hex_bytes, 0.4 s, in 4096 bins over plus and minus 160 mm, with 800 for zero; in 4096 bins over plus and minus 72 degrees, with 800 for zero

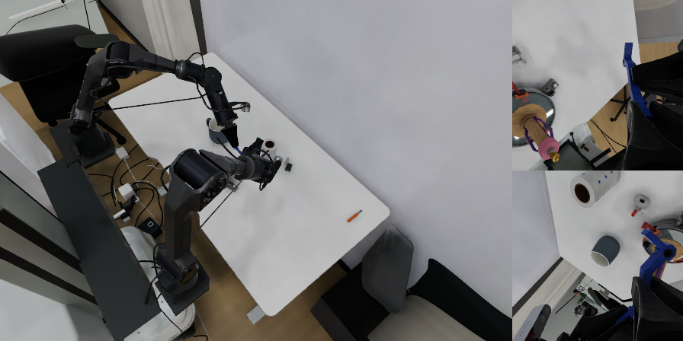R -32 865 624, -19 69 70, -50 55 -67, 7. L -67 838 654, 34 71 -62, 19 -69 -69, 13. Camera 1095, 0 84 55, 100 0 0

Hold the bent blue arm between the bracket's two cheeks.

8028068008077FB7FFCA07FC80B7F27FE805803FFF
